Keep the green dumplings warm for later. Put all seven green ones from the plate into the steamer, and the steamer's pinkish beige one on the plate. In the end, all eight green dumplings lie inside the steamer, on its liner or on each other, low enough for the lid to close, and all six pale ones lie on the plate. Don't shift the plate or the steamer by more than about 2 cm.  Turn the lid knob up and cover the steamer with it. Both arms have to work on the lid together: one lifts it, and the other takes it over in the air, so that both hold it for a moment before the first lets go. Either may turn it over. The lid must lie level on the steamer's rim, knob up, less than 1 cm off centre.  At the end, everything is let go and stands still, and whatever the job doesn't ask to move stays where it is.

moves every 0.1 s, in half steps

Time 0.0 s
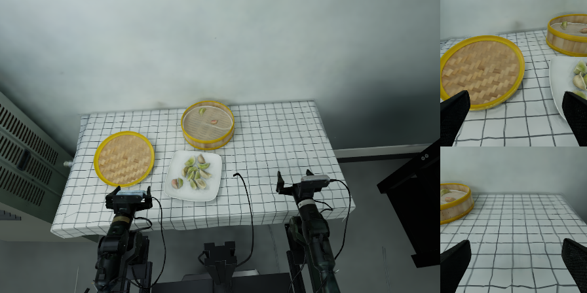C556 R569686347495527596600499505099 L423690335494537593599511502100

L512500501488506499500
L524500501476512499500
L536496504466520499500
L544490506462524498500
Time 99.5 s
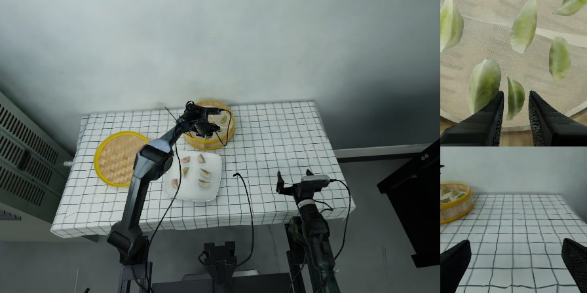C556 R569686347495527596600499505099 L486714410512597522599491487025

L498454496
L488432493504492500500
L480422491508484500500
L458430492510478500500
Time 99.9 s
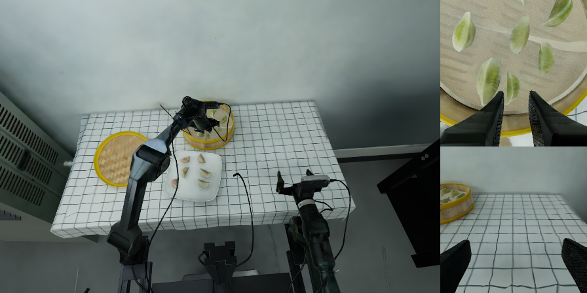C556 R569686347495527596600499505099 L486703409512596525599490490025

L440446491510476502500
L422470491508478504495
L412482496508480502495
L408494500510482502492
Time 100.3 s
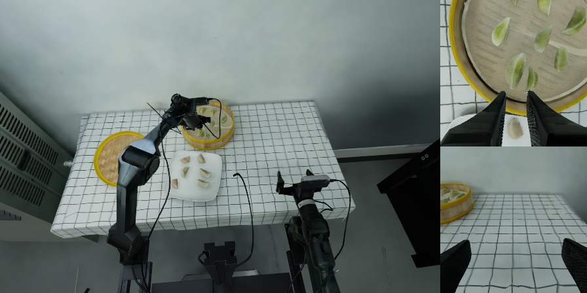C556 R569686347495527596600499505099 L476696407509595529600491500021

L408500500510482502493
L410502500510482502493
L410502500510482502500
L410502500510482502500
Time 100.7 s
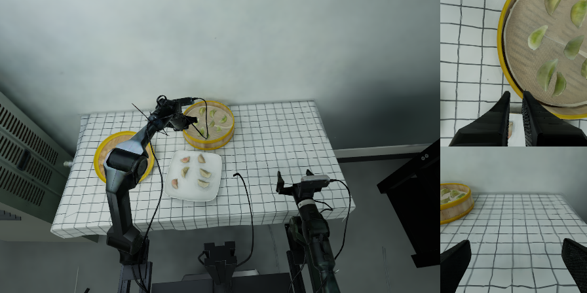C556 R569686347495527596600499505099 L460695407505594535599491510012

L410504498510484500500
L408504496510484500495
L410504496510484502495
L412504496510484502495
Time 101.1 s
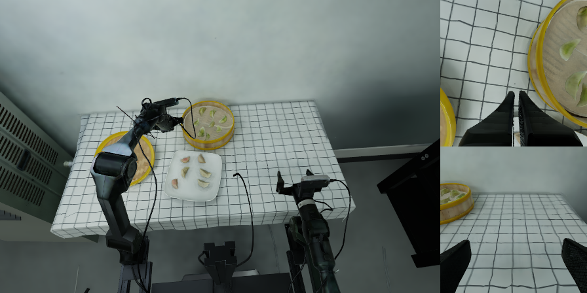C556 R569686347495527596600499505099 L446695406501592539597490520002

L412504494510486502500
L410506492510486502500
L410506492510486502500
L412506492510486502500
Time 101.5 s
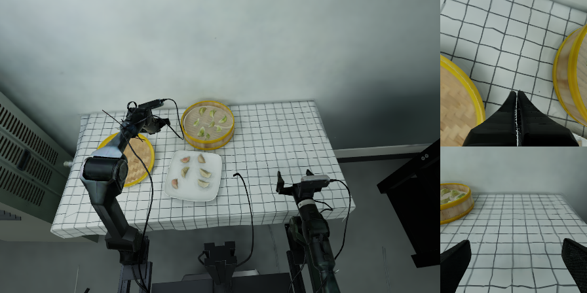C556 R569686347495527596600499505099 L431694404496590544595490528000

L414506490510486500500
L414506490510484500500
L414506488510484500500
L414506488510484500500
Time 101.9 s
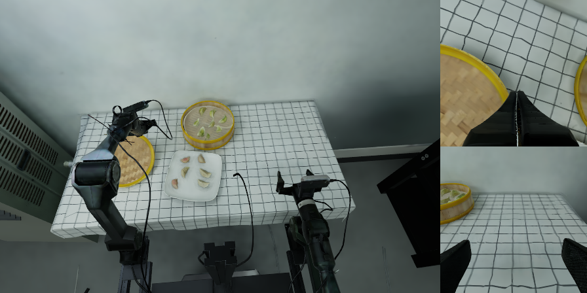C556 R569686347495527596600499505099 L417694403492588548592489536000

L414506488510486502500
L414508488508486502500
L417508486508486502500
L444506490506490500500
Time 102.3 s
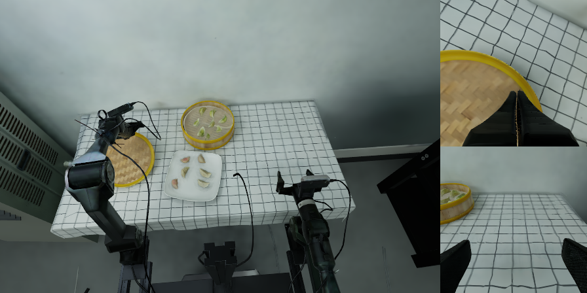C556 R569686347495527596600499505099 L403695401487586550589487543000

L450510492506490500500
L452512494506490500500
L448514494508490500500
L462514496506492500500
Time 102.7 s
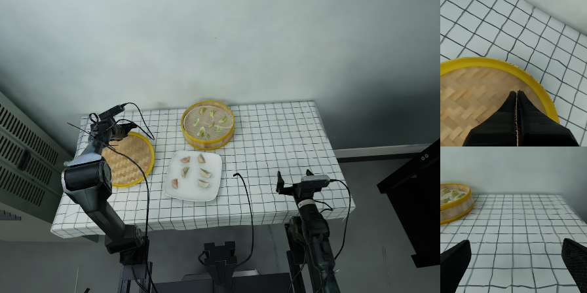C556 R569686347495527596600499505099 L396695400485584553587486548000

L472522499
L478526499
L480532499500498502500
L482536499
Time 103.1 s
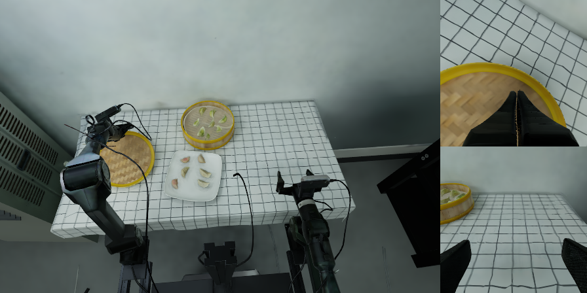C556 R569686347495527596600499505099 L393696400484582554586485549000

L484534499
L482534497498498500500
L482534497
L484532497498496500500
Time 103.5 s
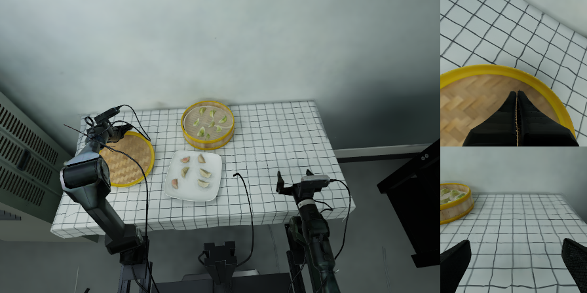C556 R569686347495527596600499505099 L391698401483582555586485549000

L490528498
L492524496
L494522496
L494522496
L494522496
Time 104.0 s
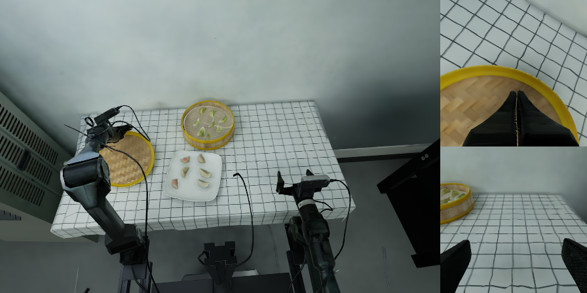C556 R569686347495527596600499505099 L390699401483582555586485549000

L494520496
L496516496
L496510496
L498504498
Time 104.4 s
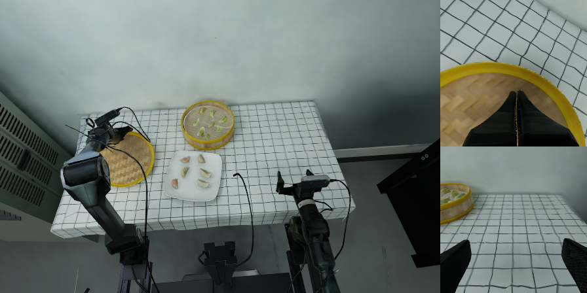C556 R569686347495527596600499505099 L390701400483583554585485550000

hold
hold
hold
L496520506
L492542510
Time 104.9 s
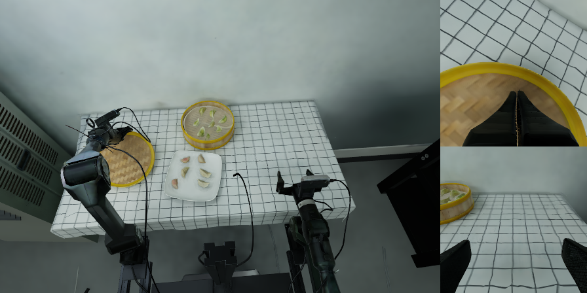C556 R569686347495527596600499505099 L389702400483583554585485551000

L491550514
L493548514
L497540514
L497536514
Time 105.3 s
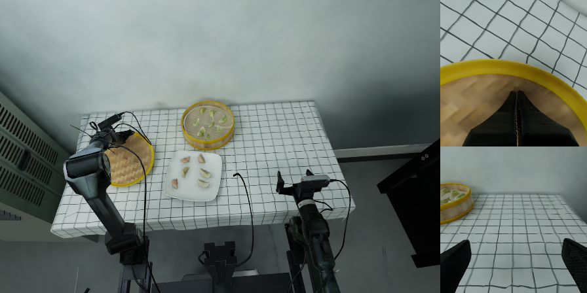C556 R569686347495527596600499505099 L388711403482583553585486551000

L499532514
L499530512
L502524510
L502512510
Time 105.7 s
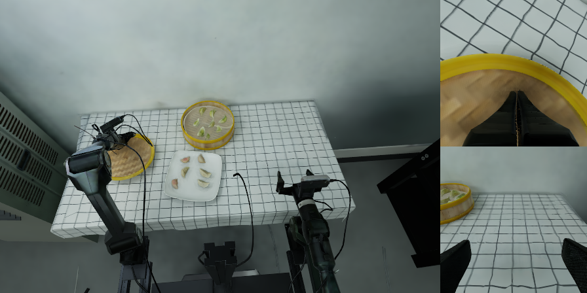C556 R569686347495527596600499505099 L387716404482583553585486551000

L502508508
L504510510
L502512510
L503514512
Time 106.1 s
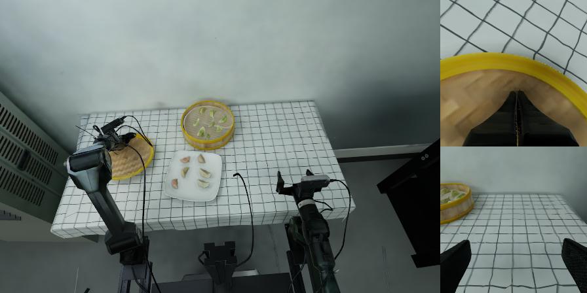C556 R569686347495527596600499505099 L387718404482583553585486551000

L503510512
L504502510
L504496510
L504492510
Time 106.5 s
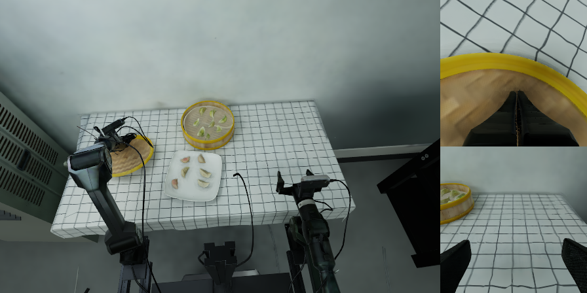C556 R569686347495527596600499505099 L387721404482583552585486551000

L504492510
L504492510
L504492510
L504492508
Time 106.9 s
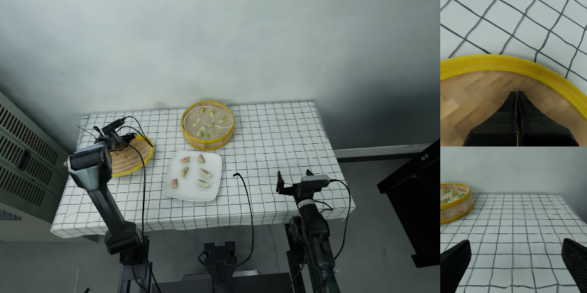C556 R569686347495527596600499505099 L387720405482583553585486551000

L504494506
L502496504
hold
hold
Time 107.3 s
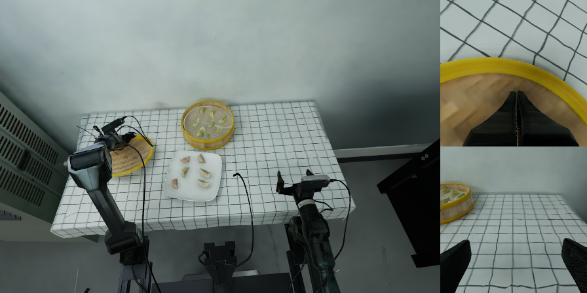C556 R569686347495527596600499505099 L387720405482583553585485551000

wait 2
L502480492502498498500
L505460486
L505440474504492496500
L506432460504488496500
L504434448502484494500
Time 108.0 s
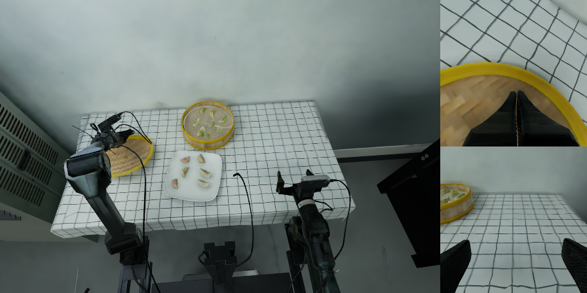C556 R569686347495527596600499505099 L387710403481580556583482553000

L502438444502482494500
L503442438504478492505
L499444434506476492505
L499448430508474492507
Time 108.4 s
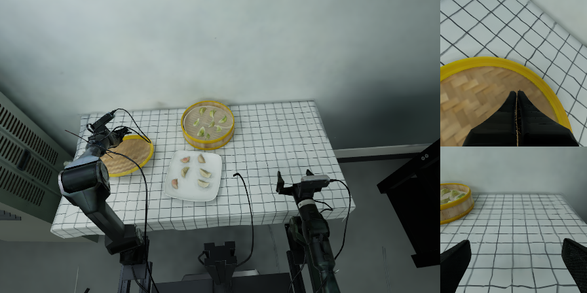C556 R569686347495527596600499505099 L389699396478578558576477561001

L497450428508472492507
L497454424510470490508
L497458422513470489506
L500464420515468487507
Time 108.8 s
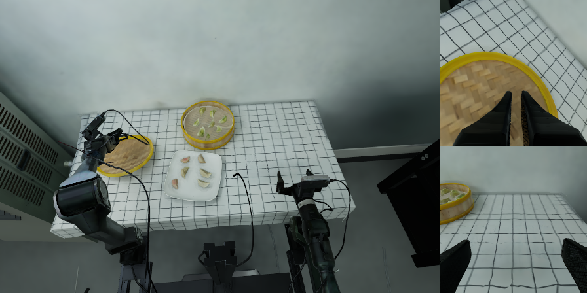C556 R569686347495527596600499505099 L389690387473575560566469568009

L502468418515468487505
L506474416519466485508
L506478414521466483506
L510488414523466481508
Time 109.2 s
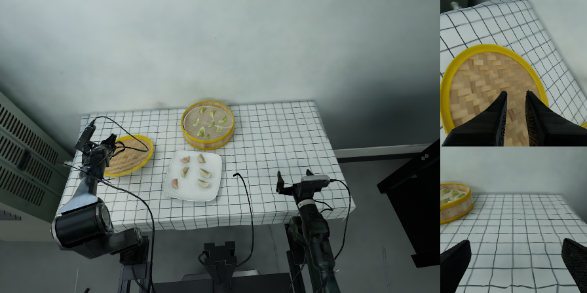C556 R569686347495527596600499505099 L390684375468571563550457575018

L512492418525466479506
L515502425527468477508
L517508429529470475506
L521518437529474473508
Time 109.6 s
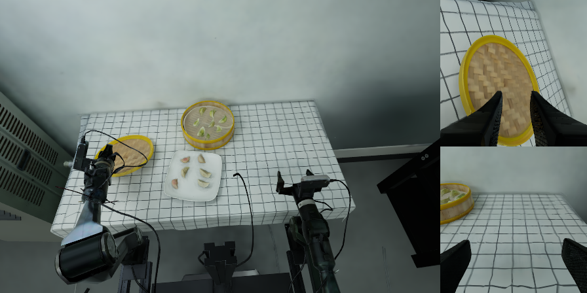C556 R569686347495527596600499505099 L393683363465566567531440574028

L525526441527476471506
L528536449527478467509
L532542455528480463507
L532546465526482463510
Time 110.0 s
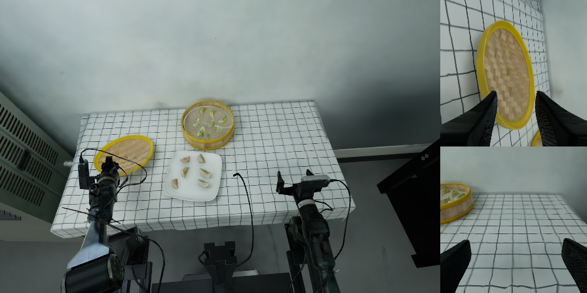C556 R569686347495527596600499505099 L399689353468560573508425566041

L527544473521486467507
L525538479517490471500
L515524487511496480500
L510522490509498484500
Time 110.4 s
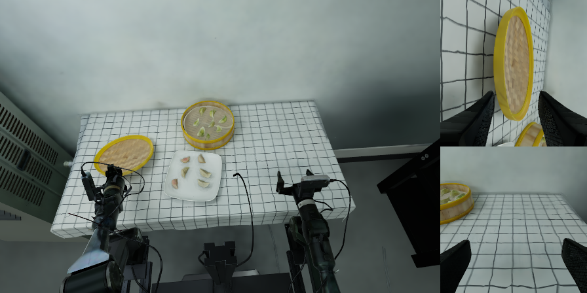C556 R569686347495527596600499505099 L402694351470558576492419559046

L506522492507500488500
L506526492507500488500
L506526492505500488500
L506528492503498488500
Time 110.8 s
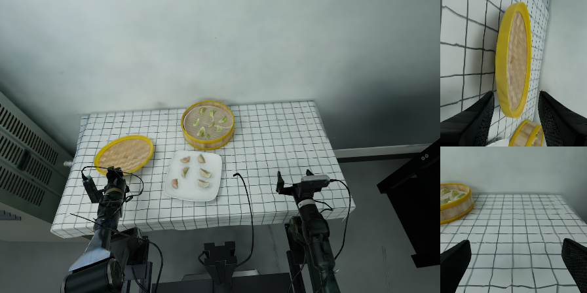C556 R569686347495527596600499505099 L404696351473555579488417554046

L506530490501498488500
L506530490501496488500
L504526490500496492500
L502520492
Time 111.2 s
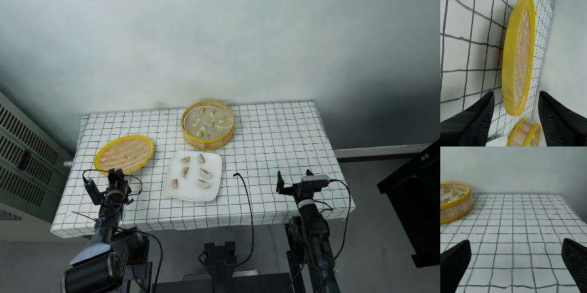C556 R569686347495527596600499505099 L404698351474555580483416552046

L500516492
L500514492
L502514492
L502516492
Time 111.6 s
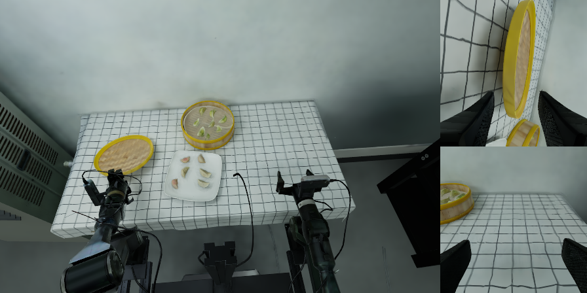C556 R569686347495527596600499505099 L404699350474555579482416552046

L502512492
L502506496
hold
hold
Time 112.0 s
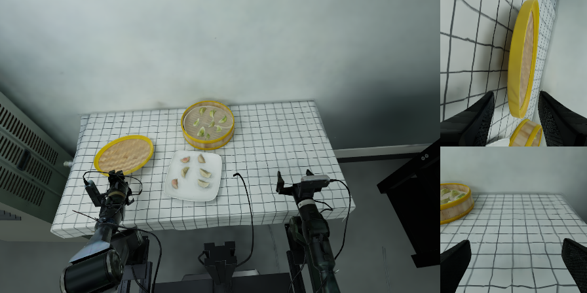C556 R569686347495527596600499505099 L404700350474556579482417552046

hold
L499510512
L497520526502500502500
L494524536506498502500
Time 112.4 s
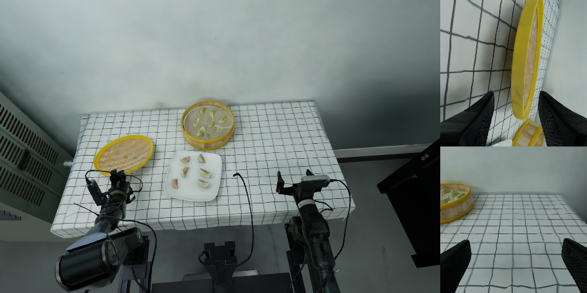C556 R569686347495527596600499505099 L405702352475557579482418554046

L490520538510498504500
L491510528508498504500
L491506524508500504500
L493506522
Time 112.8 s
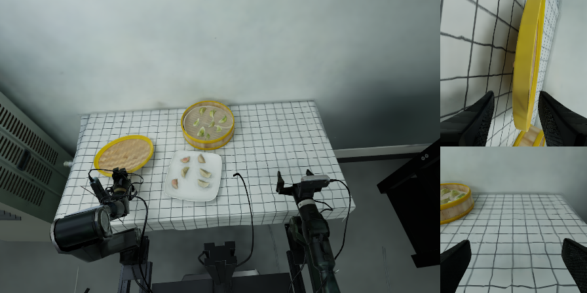C556 R569686347495527596600499505099 L403706356473554580483416552046

L493506522
L493500518
L493498520506498502500
L491496524508498502500
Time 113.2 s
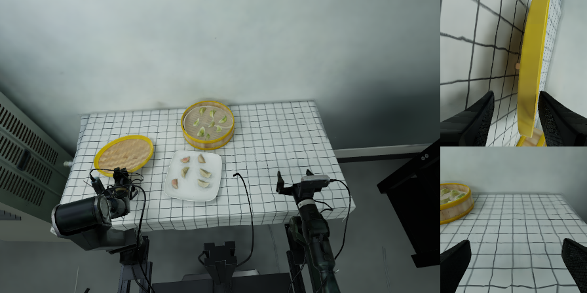C556 R569686347495527596600499505099 L403708357473555579483416552046

L491496526508498502500
L491496526508500502500
L493494524506500502500
L493492518
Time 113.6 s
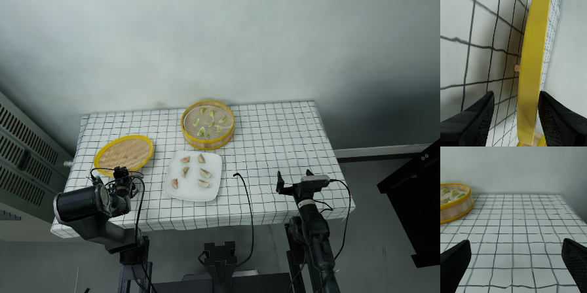C556 R569686347495527596600499505099 L402709360473553580483415551046

L495490514
L495490512504500502460
L497490512504500502460
L495490512504500502469
